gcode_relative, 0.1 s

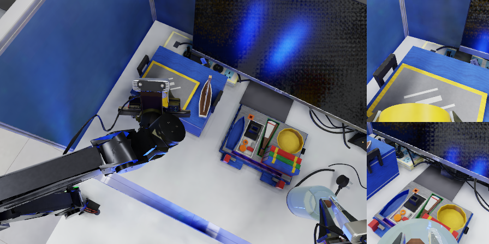R 277 -271 300, 77 51 -37, 55 -83 0, 15. L 372 175 254, 84 35 -42, 38 -93 -1, 50. Camera 176 10 828, 25 12 -96, 42 -91 0

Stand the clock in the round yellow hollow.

T1 G91 G1 X0.0 Y0.0 Z0.0 A0.0 B0.0 C0.0 S0.0
T2 G91 G1 X-4.6 Y-9.5 Z1.0 A0.1 B-0.1 C-4.0 S38.4
